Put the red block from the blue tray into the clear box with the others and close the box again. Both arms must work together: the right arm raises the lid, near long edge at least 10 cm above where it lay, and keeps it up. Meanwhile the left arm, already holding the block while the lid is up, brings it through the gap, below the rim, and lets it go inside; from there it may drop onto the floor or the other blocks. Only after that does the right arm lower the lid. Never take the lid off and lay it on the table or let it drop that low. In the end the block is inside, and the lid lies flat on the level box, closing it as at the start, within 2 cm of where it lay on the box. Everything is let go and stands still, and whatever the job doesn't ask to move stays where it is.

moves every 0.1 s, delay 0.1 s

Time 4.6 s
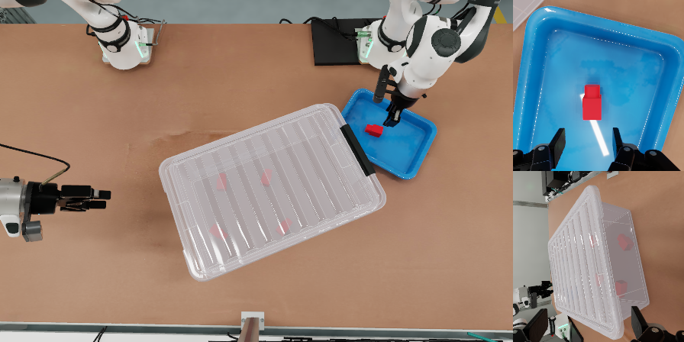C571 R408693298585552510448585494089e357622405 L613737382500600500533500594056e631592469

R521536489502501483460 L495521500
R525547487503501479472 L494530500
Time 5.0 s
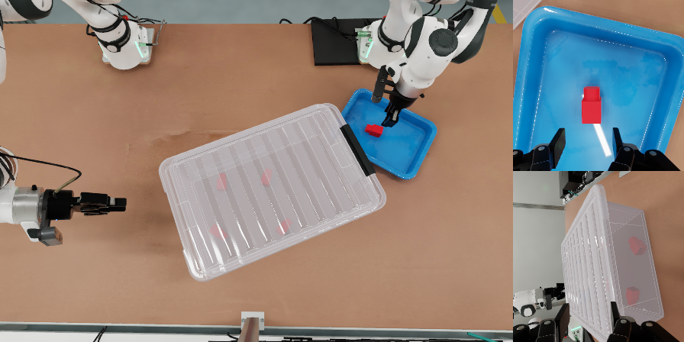C571 R416704296593536510464593496043e356632399 L612741383499600498534502594056e631592465

R530543482503501474500 L494540498503498499500
R534537484503501474500 L495539497503498499500
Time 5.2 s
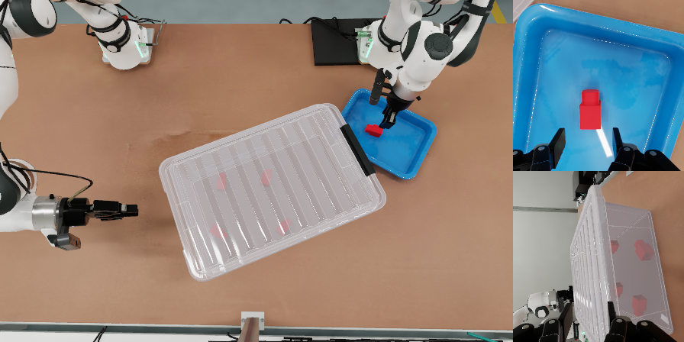C571 R421712293597524509476597498042e354641394 L612746383500600498535502594056e629592460

R539526488502501477500 L495536496502497499500
R543518491501501480500 L495533495
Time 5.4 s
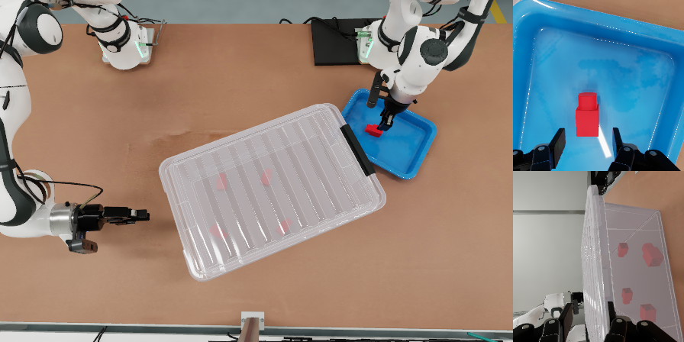C571 R427718292599511508489599500042e354650391 L612750384500600499534501594056e628593455

R543509496500500487500 L495529494
R544503499500499493500 L495527494
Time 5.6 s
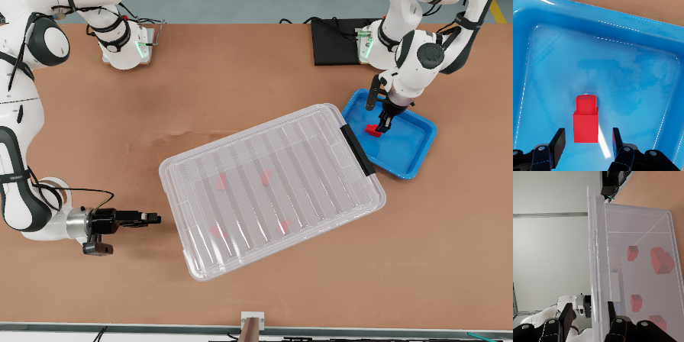C571 R433721291600502508498600501042e355657389 L612753384500600498534502594056e627594450

R540501500 L495525494
R537500500 L495524494
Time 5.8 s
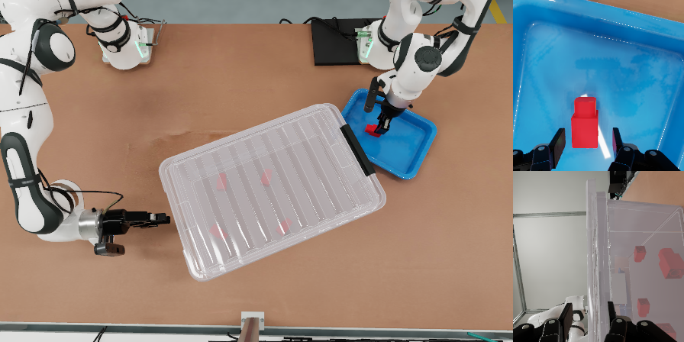C571 R439721292600499509501600501042e357660388 L612756383500600499534501594056e626594447

R530502499 L496522495
R523503499 L496520495
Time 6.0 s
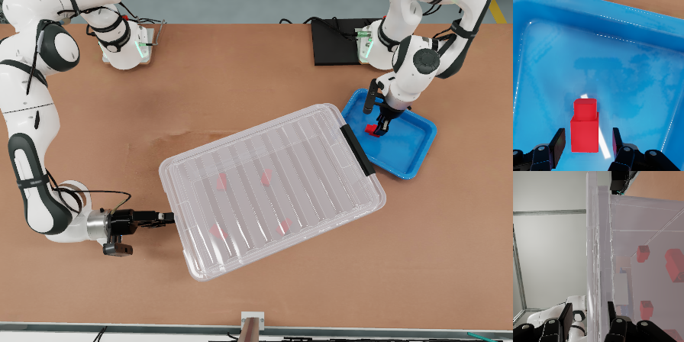C571 R445721292600499509501600500042e359660388 L611757383500600499534501594056e625595444

R513503498 L496516496
R506503498 L496513496
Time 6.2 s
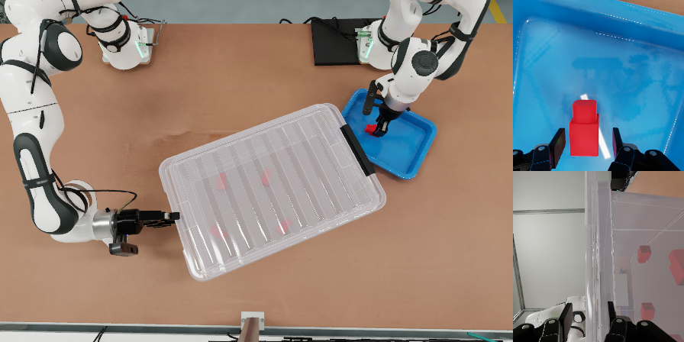C571 R447721292600500510500600500042e360660388 L612759383500600499534501594056e625596443

R503503497 L496511496
R502503497 L496510496
